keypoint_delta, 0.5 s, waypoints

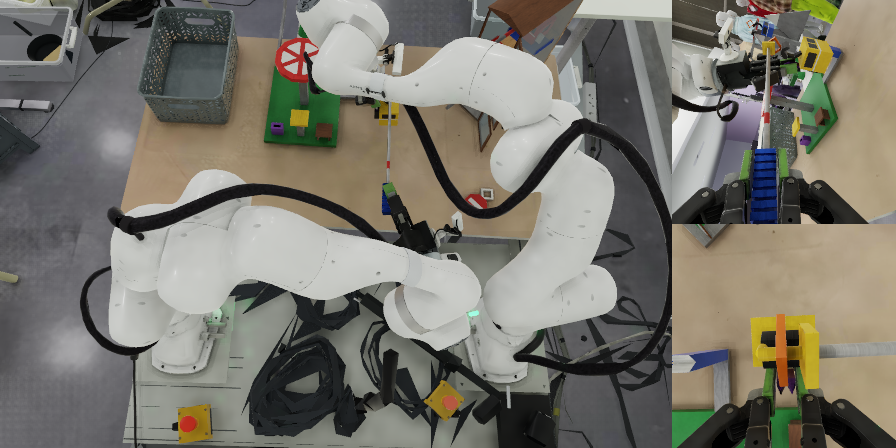R 111 1010 730, 44 90 -1, -7 2 -100, 16. L 131 957 452, -31 5 95, 27 96 3, 21. Camera 1178, 1 93 37, 100 -1 0

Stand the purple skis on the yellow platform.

R494459500500500483502499515 L500500500494480499506521501
